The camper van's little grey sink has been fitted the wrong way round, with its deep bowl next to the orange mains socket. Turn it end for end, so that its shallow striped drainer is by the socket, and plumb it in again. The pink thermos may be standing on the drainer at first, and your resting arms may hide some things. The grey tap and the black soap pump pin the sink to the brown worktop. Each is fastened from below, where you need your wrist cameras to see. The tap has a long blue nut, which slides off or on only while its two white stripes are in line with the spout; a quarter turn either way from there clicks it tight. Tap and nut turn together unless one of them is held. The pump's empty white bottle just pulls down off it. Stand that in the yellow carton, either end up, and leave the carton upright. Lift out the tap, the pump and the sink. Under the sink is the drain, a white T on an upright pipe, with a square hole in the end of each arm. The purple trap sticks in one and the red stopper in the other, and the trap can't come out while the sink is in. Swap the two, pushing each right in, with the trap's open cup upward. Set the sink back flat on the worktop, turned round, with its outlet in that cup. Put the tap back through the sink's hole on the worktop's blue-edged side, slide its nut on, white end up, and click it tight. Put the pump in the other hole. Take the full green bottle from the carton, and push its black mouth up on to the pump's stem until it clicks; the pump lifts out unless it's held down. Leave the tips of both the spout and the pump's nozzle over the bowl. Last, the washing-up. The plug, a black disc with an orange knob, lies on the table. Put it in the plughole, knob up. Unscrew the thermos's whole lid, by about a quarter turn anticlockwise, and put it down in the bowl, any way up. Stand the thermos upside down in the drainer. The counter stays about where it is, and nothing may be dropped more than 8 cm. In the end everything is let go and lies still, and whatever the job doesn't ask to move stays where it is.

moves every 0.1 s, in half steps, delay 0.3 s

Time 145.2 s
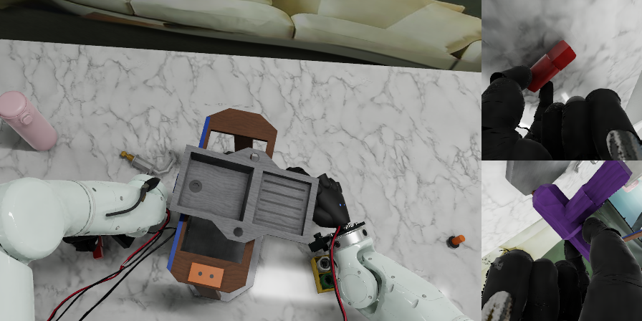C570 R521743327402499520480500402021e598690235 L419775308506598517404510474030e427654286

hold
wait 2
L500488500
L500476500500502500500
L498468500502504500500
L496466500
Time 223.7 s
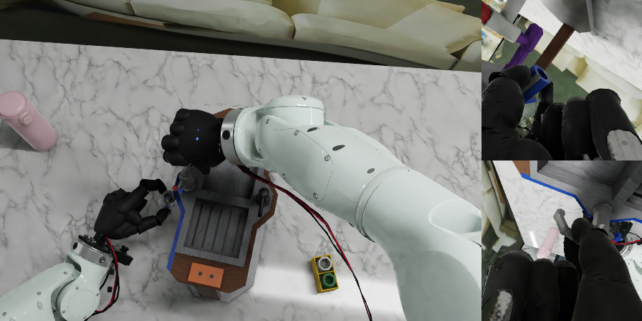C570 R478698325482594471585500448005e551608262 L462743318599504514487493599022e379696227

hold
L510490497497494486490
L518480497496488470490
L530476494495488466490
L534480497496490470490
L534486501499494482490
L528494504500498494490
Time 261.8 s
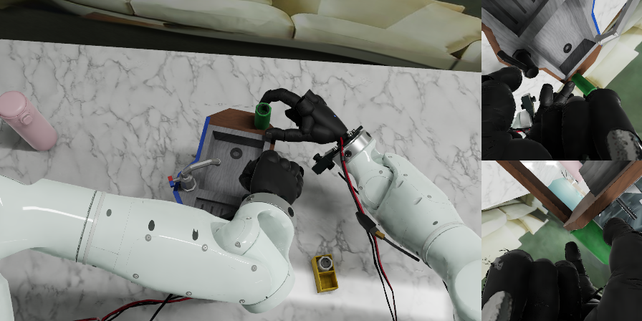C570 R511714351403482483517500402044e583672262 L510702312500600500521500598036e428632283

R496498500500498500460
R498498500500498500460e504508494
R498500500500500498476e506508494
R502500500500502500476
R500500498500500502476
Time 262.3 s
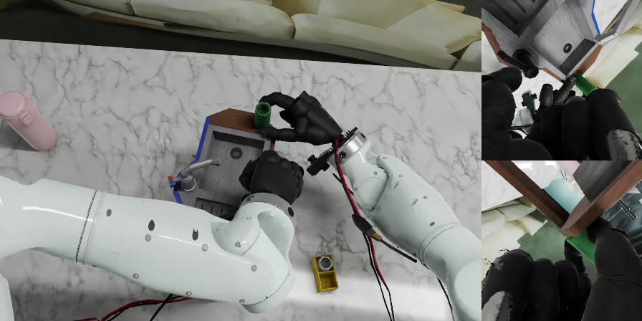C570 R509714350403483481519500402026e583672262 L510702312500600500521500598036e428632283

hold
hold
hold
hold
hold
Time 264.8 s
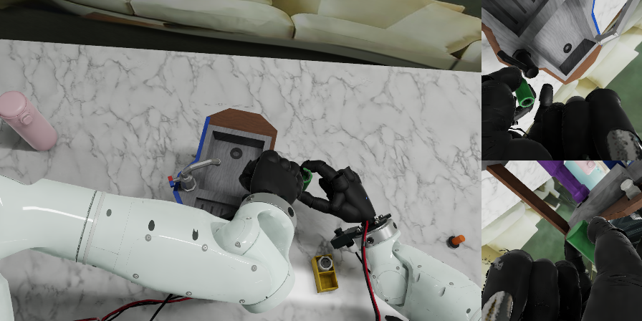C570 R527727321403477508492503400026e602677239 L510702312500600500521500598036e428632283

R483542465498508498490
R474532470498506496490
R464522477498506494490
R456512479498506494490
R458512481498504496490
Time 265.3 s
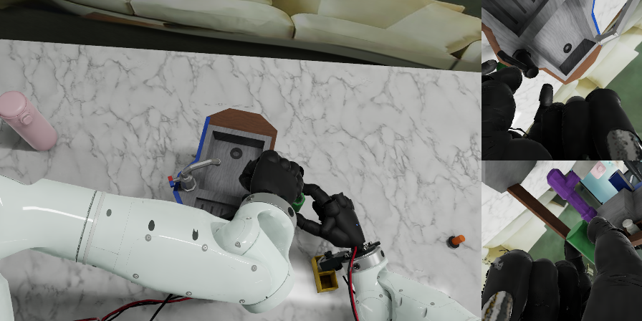C570 R524737314403480516483502401026e601682238 L510702312500600500521500598036e428632283

R473508486
R478502496
R480500502
R476498502
R486498503
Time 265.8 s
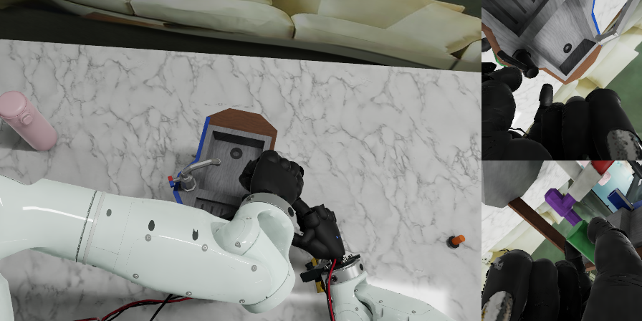C570 R516739311403483520480501402026e598685239 L510702312500600500521500598036e428632283

R490498503
R488498503
R484498503
R484498503
R488498501
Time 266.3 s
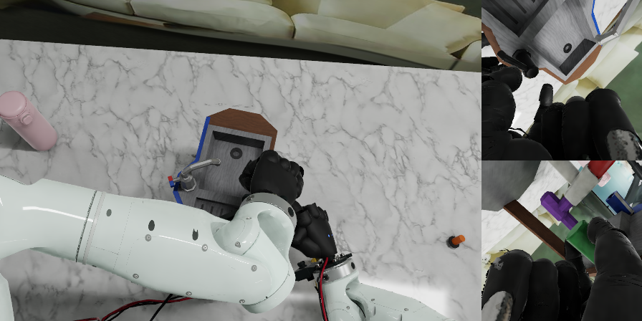C570 R512739312403483519480501402026e597686240 L510702312500600500521500598036e428632283

R494500500
hold
hold
hold
hold
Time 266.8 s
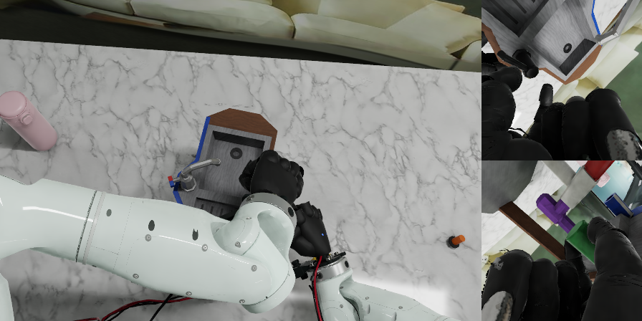C570 R510738312403483519480501402026e596687241 L510702312500600500521500598036e428632283

L500496506500498498500e498498500
L502486520500496494500e496492496
L505468540501492488500e491482493
L507448562505488482500e487472489
L508428578506484475500e485466485
L505408592508480471500e480460481
L502388600509478465500e478456480
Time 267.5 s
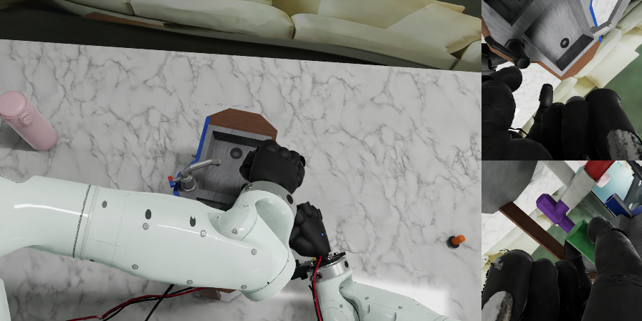C570 R510739312403483519480501402026e596687241 L512698318508600500517499599036e426629282

L500368604511478459500e476454476
L492348607514478455500e474454472
L482334604518476452500e474456472
L473330594518476454500e476460472
L466334581519478456500e480464472
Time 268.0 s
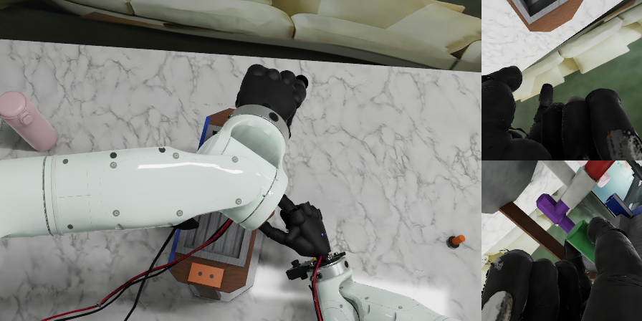C570 R510739312403483519480501402026e596687241 L514670341540591510498490600036e422620277

L463342567519480458500e480468474
L462364553517484465500e482474477
L467396539514488473500e487482483
L476436522509492485500e493488489
L489474509504496494500e498494494
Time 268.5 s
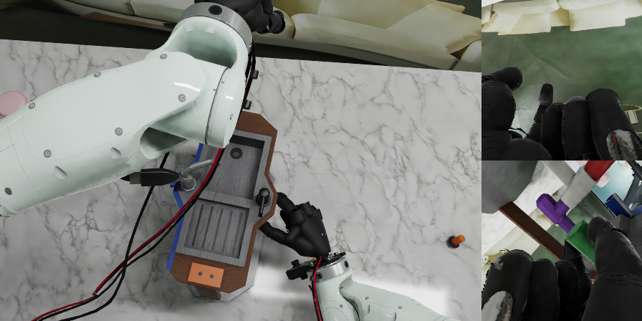C570 R510739312403483519480501402026e596687241 L507632359567568531475481595036e417612271

L496494502
hold
hold
hold
L509508493498502502500e504496498
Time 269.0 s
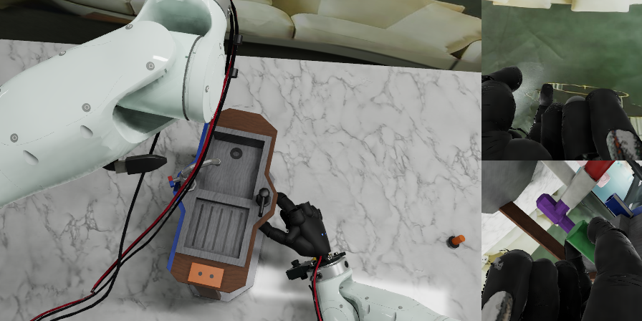C570 R510739312403483519480501402026e596687241 L505624362570562536470480593036e416609269

L542536469497510508500e518488497
L583576435495520514500e534480495
L607618403492526521500e552472492
L601654382486528527500e563468485
L576680370485526533500e571466480
L536694371483520535500e576466474
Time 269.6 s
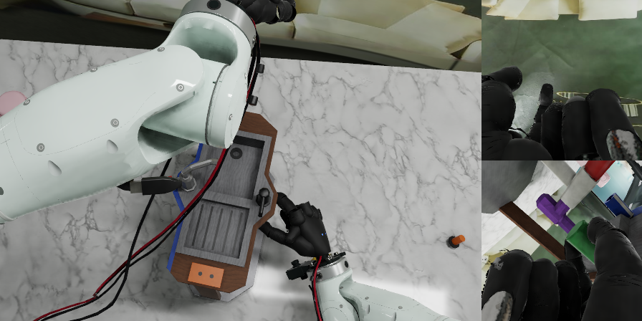C570 R510739312403483519480501402026e596687241 L518637351569568525482483597036e422606268

L492696380483512537500e576468470
L452682398485504537500e574472468
L425656418487498535500e568478467
L411622441492492531500e558482469
L419584462496492524500e544488476
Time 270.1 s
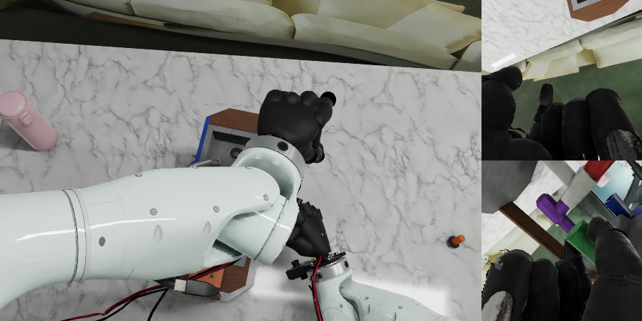C570 R510739312403483519480501402026e596687241 L524683321550587504498496600036e438599262

L446550478497496516500e527494484
L477518492500498506500e511498493
L496504498
hold
hold
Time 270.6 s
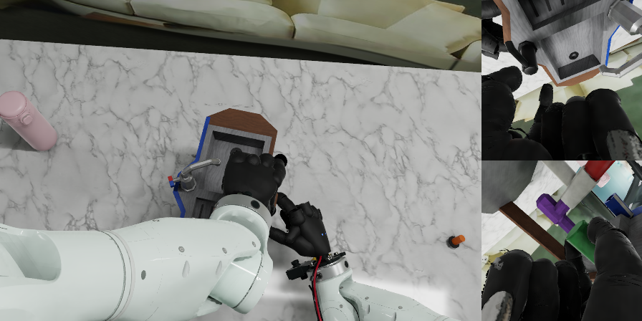C570 R510739312403483519480501402026e596687241 L508702312535594503493500600036e448596257

hold
L500500500500500502508
L500500498500500500508
hold
Le509496491
Le509496491
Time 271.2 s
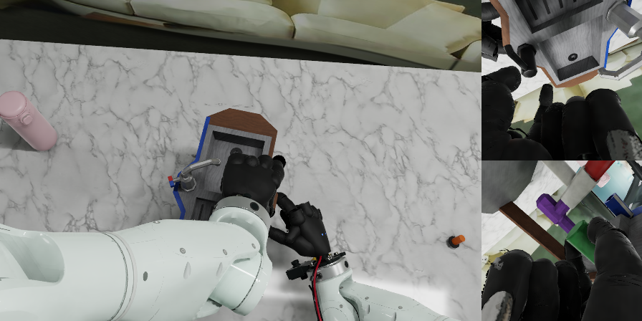C570 R510739312403483519480501402026e596687241 L508702312534594503493500600040e448596257

hold
hold
hold
L502510502
L506518502
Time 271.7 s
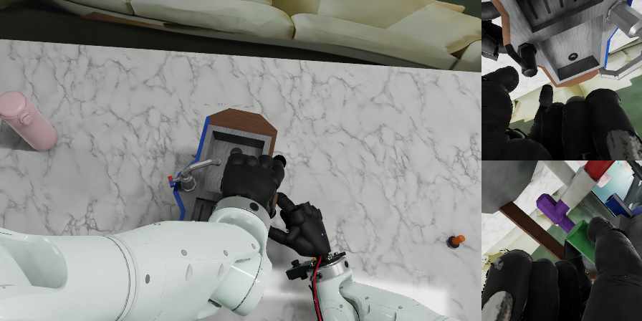C570 R510739312403483519480501402026e596687241 L508702312535594503493500600040e450596256

L506522500
L506518500e522508502
L504516502500498502500e522506500
L504514504
L504514502
L502512502
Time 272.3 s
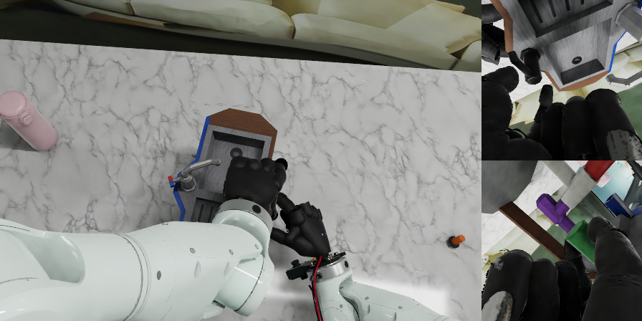C570 R510739312403483519480501402026e596687241 L509706312534594503492500600040e452597258

L502506502500498500460
L500502500502498500460
L500500500502500500486
L502500498500502500488
L502500500500500500488
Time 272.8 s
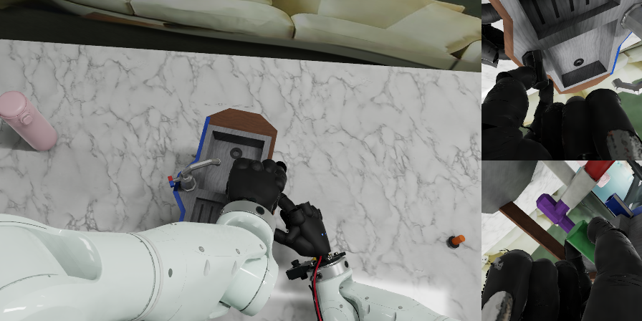C570 R510739312403483519480501402026e596687241 L510708312534594504491499600015e454599258

L500500500498500500488
hold
hold
hold
hold
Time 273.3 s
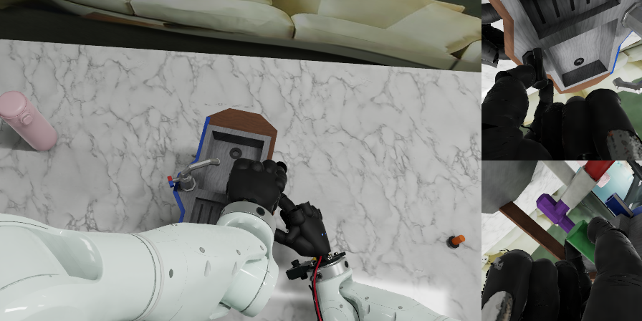C570 R510739312403483519480501402026e596687241 L510708312534594503492499600015e454599258

L502500500500514502490
L502500500500530504490
L498500498498534504490
L496500498498534504490
L496500500500534506490
L496500500500534506490
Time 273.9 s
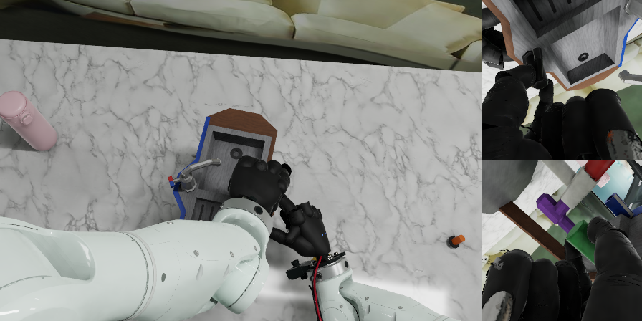C570 R510739312403483519480501402026e596687241 L511708312532595497510500600015e453597258

L496500500500534506490e482496501
L494500500502534506490e482498503
L496500500500534502490
L496500502500534500490
L494500502500534500490
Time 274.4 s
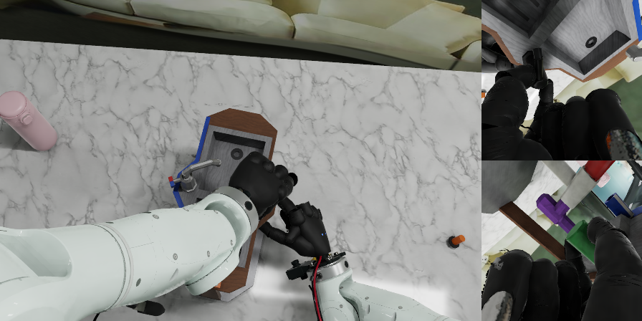C570 R510739312403483519480501402026e596687241 L511708311525596488542500591015e450596257

L494500502500534500490
L494500504500534500490
L496500504500534500490
L494500504500534500490
L494502504500534500490
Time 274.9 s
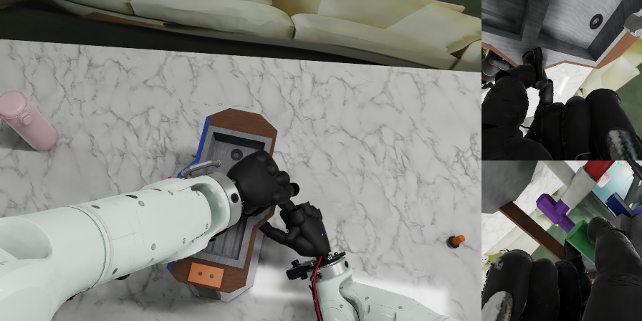C570 R510739312403483519480501402026e596687241 L511708310519596481570501572015e447597258

L494502504500534500490
L496502504500534500490
L496502504500534500490
L496502504500534500490
L496502504500534498490
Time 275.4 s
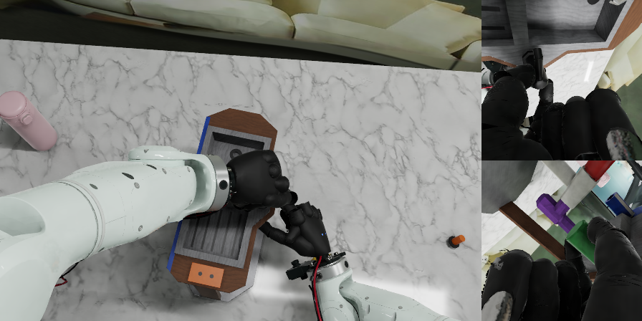C570 R510739312403483519480501402026e596687241 L510708310511596476589501545015e446600262

L496502504500534498490
L496504504500534500490
L496504504500534500490
L496504504498520500490
L498504504
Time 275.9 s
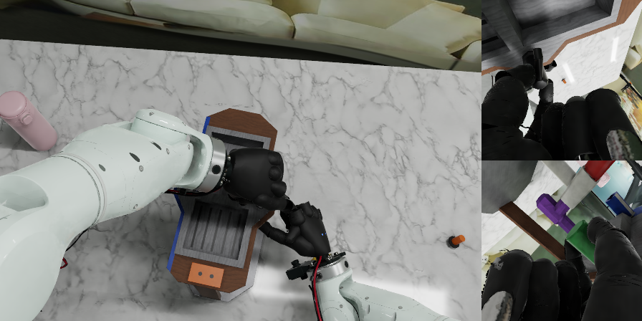C570 R510739312403483519480501402026e596687241 L510708310504596473599500514015e445605267

L498504502
L498502502
hold
hold
hold
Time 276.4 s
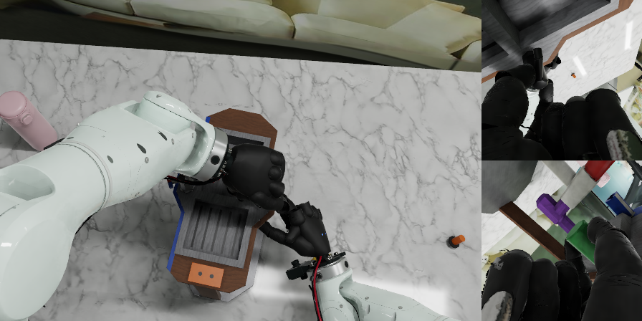C570 R510739312403483519480501402026e596686242 L510708310501596472600500505015e446608270

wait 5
R498494498498488500490
R496488498498476500490
R502488504502482498490
R504490506502494498490
R502488500
R502486500
R500486502
R500486502
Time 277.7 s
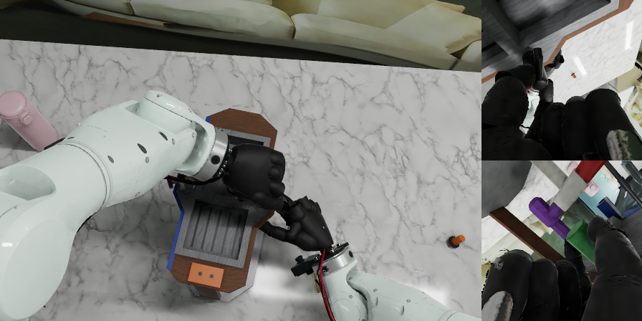C570 R509736312402483508492500400026e597683242 L510708310501596472600500505015e446608270

R500486502
R502484502
R502482502
R502484502
R500488502
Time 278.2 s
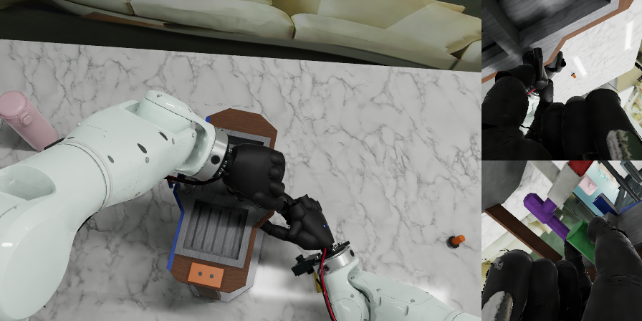C570 R509733312402483508492500400026e599682242 L510708310501596472600500505015e446608270

R500494502
R500494502
R500494502
R500494502
R500494502
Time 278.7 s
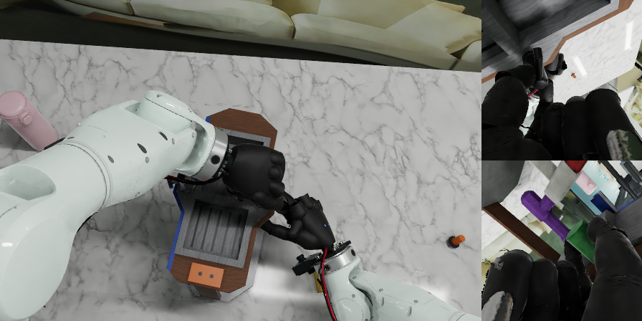C570 R509732312402484508492500400026e599681241 L510708310501596472600500505015e446608270

R500494502
R500494502
R500494502500500502509 L498502500502500502514
R500494502 L498502500502500502510
R500494502 L498500500500500500507
R500494502 L506498496
R500494502 L506498496
R500494502 L506498496
R500496502502500500522 L506496496500500498522
R500496502502500500522 L506496496500500498522
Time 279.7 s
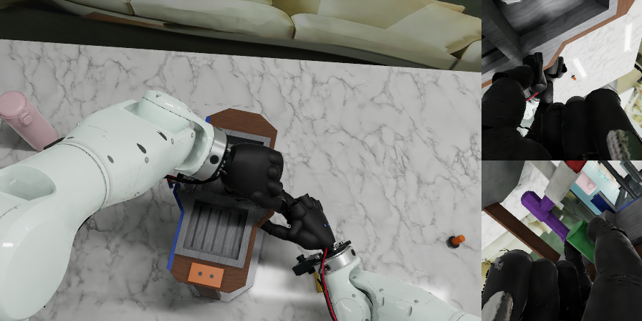C570 R509732312402484508492499400026e599681241 L509709311500596473600501505020e446608270

R500508500500500498511 L506496496498500498512
R500514494 L506496496
R500516494 L506496496
R498516494 L506498494
R498516494 L506498494
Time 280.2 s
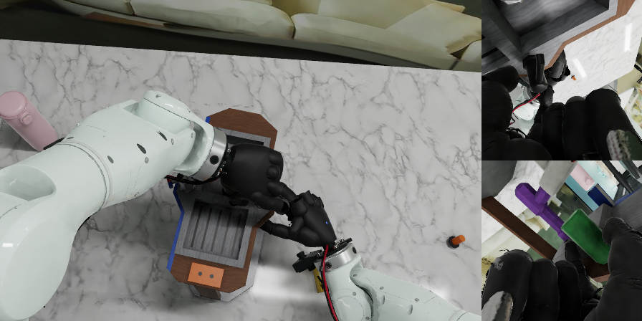C570 R510729313402482508491502400043e600680241 L509709311500596473600501505040e446607269

R527522492498498494500 L504470504
R555526490497498492500 L505444512
R573536490502494480500 L505454514
R573540488508488469500 L506480504
R576540492509486463500 L504496496
R576538492509484461500 L506496496
R574538492509484463500 L506496496
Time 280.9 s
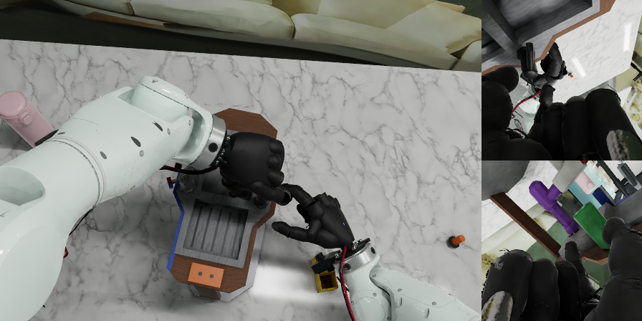C570 R521732311400491502498507400043e604676237 L509702313501596473600501505040e445605268

R576538492509486463500 L504498496
R576538492509486461500 L504498496
R576536492511486463500 L506498496
R576536492511484463500 L506498496
R576538492509486463500 L504498496
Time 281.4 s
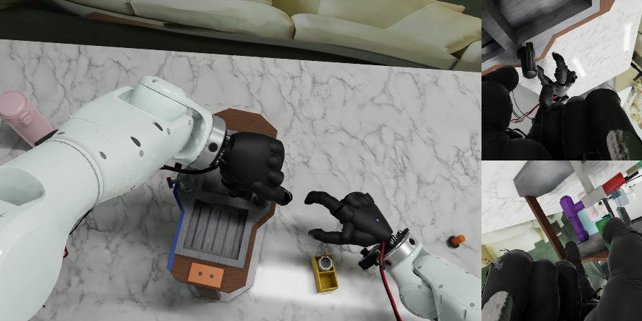C570 R537737309403521487516516403043e608669233 L509702313501596473600501505040e445605268

R578536494509486463495 L504498496
R578536492509486463495 L506498496
R578534494511486463500 L506496496
R578534492511486463500 L504496496
R578532492511486463500 L504498496
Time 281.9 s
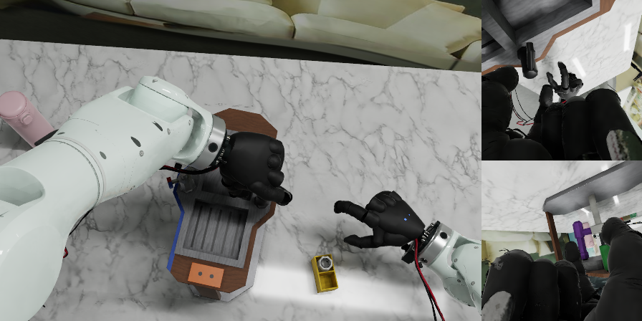C570 R554742308417550477537519409040e610665231 L509702313500596473600501505040e445605268

R578532492511486463500 L506498496
R576532494511486465500 L506498496
R578532494511486465500 L506498496
R578532492511486463500 L506498496
R578532492513488463500 L506498496
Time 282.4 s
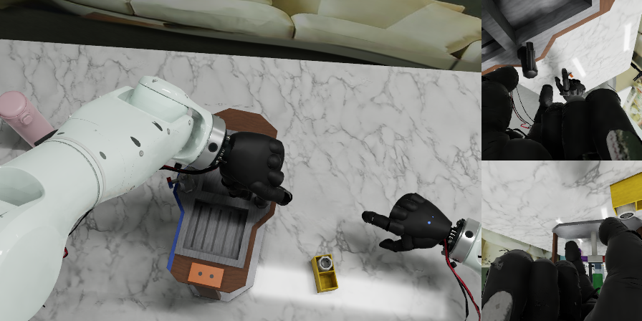C570 R571748306440575473556516419040e611662230 L509702313500596473600501505040e445605268

R576530492513486465500 L504498498
R577530490511486465500
R578530492511486465495
R577530490511486465495
R571528490511486467500
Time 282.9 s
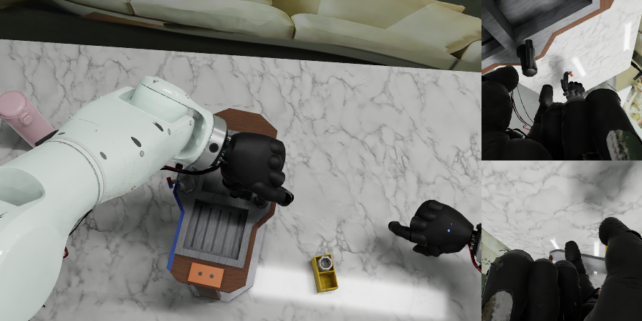C570 R588753304469592477571506430040e611660229 L509702313501596473600501505040e445605268

R561524491510490471500
R549522490508492477500
R531516491503496486500
R527516492501496488500
R532516493503496486500
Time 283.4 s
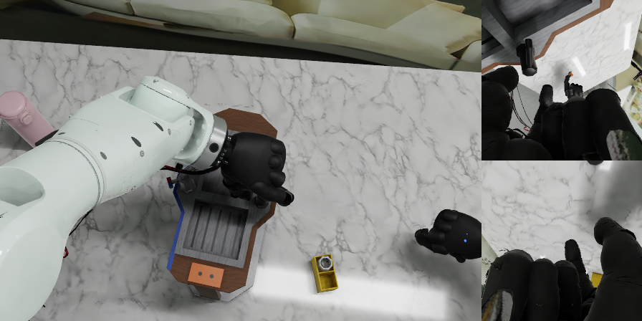C570 R602757303495599484579494439035e612659228 L509701313501596473600500505040e445605268

R532516493503496486500
R528514494503498488500
R526514494503498490500
R525514492503498490500
R525514492501498490500
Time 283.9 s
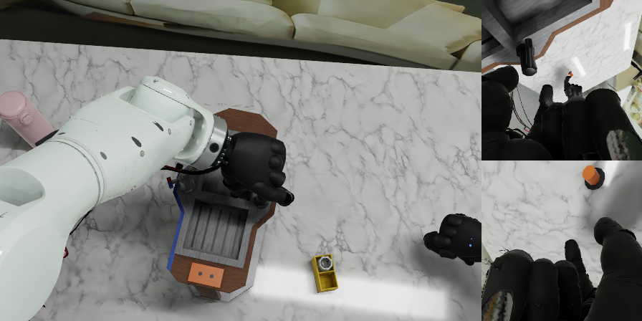C570 R607758303503599487581489442035e612659228 L509701313501596473600500505040e445605268

R523514492501498490500
R518512495502498494500
R512510495
R511512493
R509512493
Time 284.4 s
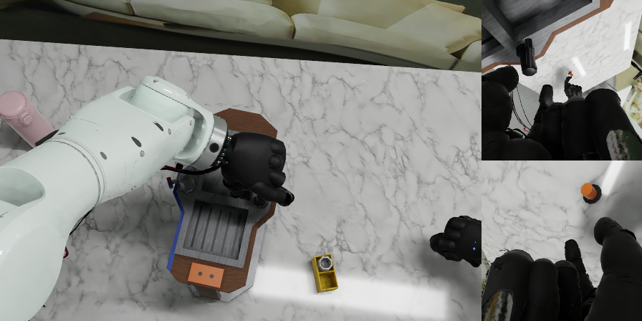C570 R610759303509599489582487444035e612658227 L509701313501596473600500505040e445605268

R509512493
R507512493
R507512491
R507512491
R509512493
R511512493
R509512493
R507512491
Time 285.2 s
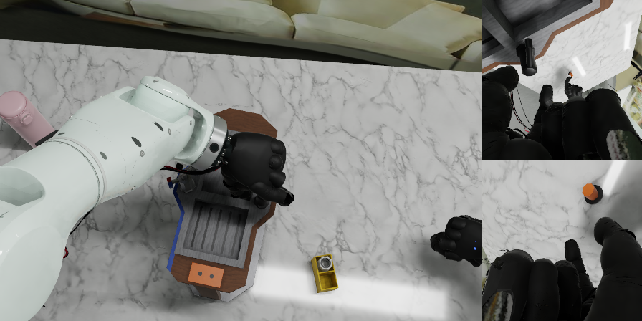C570 R610759303509599490582487444035e612658227 L509701313501596473600500505040e445605268

R507512491
R509512491
R509512493
R509512493
R509512493
